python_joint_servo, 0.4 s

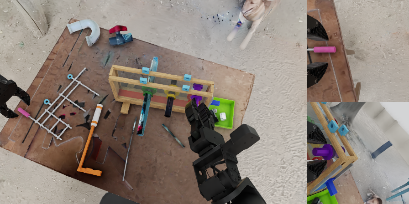R joints -20 -40 65 -114 -74 -15 -35, 466 -5 147, 83 43 -35, 16 -79 -59, 31. L joints 22 58 17 -89 145 22 77, 283 548 39, -1 1 -100, 98 -22 -1, 43. Camera 151 5 845, 37 15 -92, 37 -93 0
right.servo_j([-0.344, -0.702, 1.126, -1.983, -1.290, -0.254, -0.610])
right.gripper.move(0.031)
left.servo_j([0.376, 1.013, 0.295, -1.554, 2.535, 0.382, 1.342])
left.gripper.move(0.043)

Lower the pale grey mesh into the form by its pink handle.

right.servo_j([-0.325, -0.767, 1.167, -2.134, -1.277, -0.168, -0.763])
right.gripper.move(0.032)
left.servo_j([0.389, 1.037, 0.226, -1.533, 2.538, 0.347, 1.248])
left.gripper.move(0.034)
